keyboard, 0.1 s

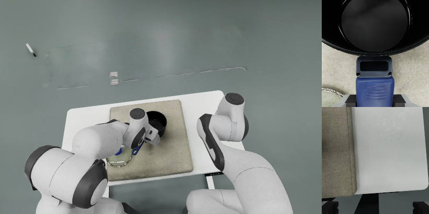R 254 877 416, -1 100 -2, 100 2 4, 78. L -126 1026 447, -1 100 -1, 90 1 -43, 34. Camera 1177, -2 84 54, 100 2 0

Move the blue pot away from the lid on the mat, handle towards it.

R> a1 L> d4 w1 e4 x34
